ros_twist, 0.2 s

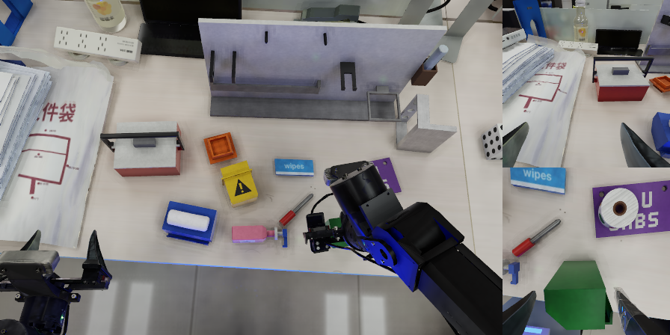R 288 -148 90, 25 4 -97, 20 -98 1, 79. L 238 311 117, 96 5 -26, 6 -100 1, 88. Camera 162 13 759, 31 1 -95, 5 -100 1

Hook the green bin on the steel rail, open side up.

right_twist: {linear: {x: 0.009, y: 0.000, z: -0.031}, angular: {x: 0.00, y: 0.00, z: 0.00}}
right_gripper: {position: 0.080}
left_twist: {linear: {x: 0.000, y: 0.000, z: 0.000}, angular: {x: 0.00, y: 0.00, z: 0.00}}
left_gripper: {position: 0.088}
